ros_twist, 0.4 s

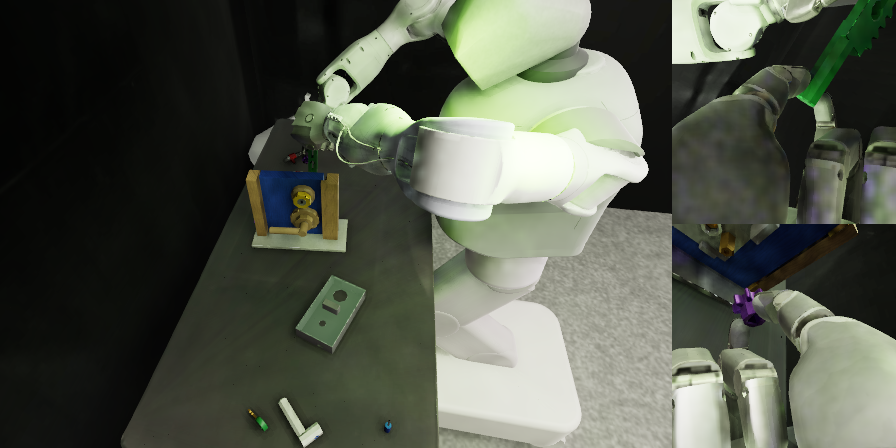R 496 -206 145, 8 96 -26, -3 26 96, 13, tips -47 -80 195, -45 -101 195, -29 -73 101, -9 -76 96, 11 -84 87. L 458 -91 325, 8 -73 -68, 99 1 11, 13, tips -41 85 192, -42 107 192, -23 80 98, -2 81 92, 15 86 84. Camera 364 727 826, 4 -70 -72, -100 -5 0

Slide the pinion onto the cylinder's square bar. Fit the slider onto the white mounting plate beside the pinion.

right_twist: {linear: {x: -0.005, y: 0.031, z: 0.008}, angular: {x: 0.13, y: 0.07, z: -0.07}}
right_gripper: {position: 0.000}
right_thumb: {thumb_x: 0.000, thumb_y: 0.000, thumb_z: 0.000}
right_index: {index_x: 0.000, index_y: 0.000, index_z: 0.000}
right_middle: {middle_x: 0.000, middle_y: 0.000, middle_z: 0.000}
right_ring: {ring_x: 0.000, ring_y: 0.000, ring_z: 0.000}
right_little: {little_x: 0.000, little_y: 0.000, little_z: 0.000}
left_twist: {linear: {x: 0.001, y: -0.005, z: -0.057}, angular: {x: 0.04, y: 0.04, z: 0.10}}
left_gripper: {position: 0.000}
left_thumb: {thumb_x: 0.000, thumb_y: 0.000, thumb_z: 0.000}
left_index: {index_x: 0.000, index_y: 0.000, index_z: 0.000}
left_middle: {middle_x: 0.000, middle_y: 0.000, middle_z: 0.000}
left_ring: {ring_x: 0.000, ring_y: 0.000, ring_z: 0.000}
left_little: {little_x: 0.000, little_y: 0.000, little_z: 0.000}
